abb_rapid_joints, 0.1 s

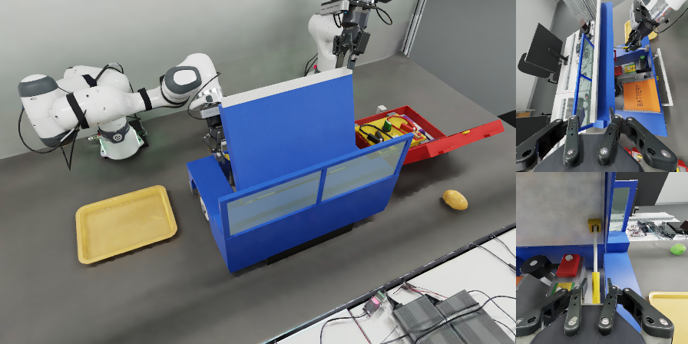R joints -43 76 101 -137 -120 86 97, 515 -194 269, 74 -1 -67, -2 -100 -1, 42. L joints -64 -12 31 -110 -1 136 62, 551 180 531, 45 -41 -79, -88 -6 -47, 52. Camera 1335 -459 1077, -64 29 -71, 41 91 0
T_ROB_R: MoveAbsJ [-42.5,76.2,100.7,-137.0,-119.9,85.8,96.6], vmax, fine, tool0;
T_ROB_R: g_MoveTo 41.8;
T_ROB_L: MoveAbsJ [-64.0,-11.7,31.3,-110.2,-0.8,136.3,62.1], vmax, fine, tool0;
T_ROB_L: g_MoveTo 52.3;

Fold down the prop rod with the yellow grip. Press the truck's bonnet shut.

T_ROB_R: MoveAbsJ [-42.1,76.2,100.4,-136.9,-120.7,86.0,95.9], vmax, fine, tool0;
T_ROB_R: g_MoveTo 42.2;
T_ROB_L: MoveAbsJ [-64.3,-9.6,32.2,-108.6,-1.6,136.7,62.5], vmax, fine, tool0;
T_ROB_L: g_MoveTo 51.9;
